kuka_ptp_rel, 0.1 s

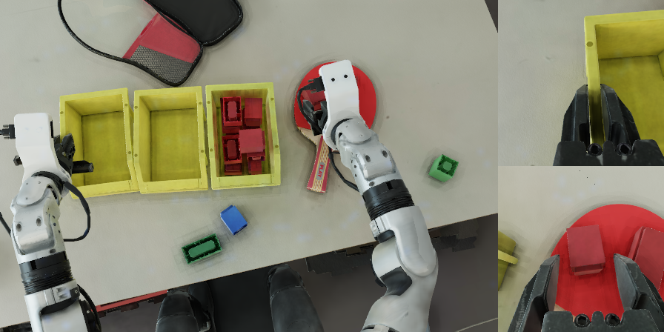R joints -52 -47 38 42 64 33 1, 442 -247 53, 77 4 -64, 5 -100 -1, 48. L joints -53 27 0 39 -13 47 -15, 468 200 72, 79 -11 -60, -14 -99 0, 11. Camera 145 -45 838, 26 -6 -96, -23 -97 0

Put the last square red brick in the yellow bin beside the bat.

R: PTP_REL {A1 -1.37, A2 1.94, A3 0.82, A4 4.91, A5 -1.40, A6 -1.93, A7 2.79}
R: GRIP(42.5)
L: GRIP(0.0)
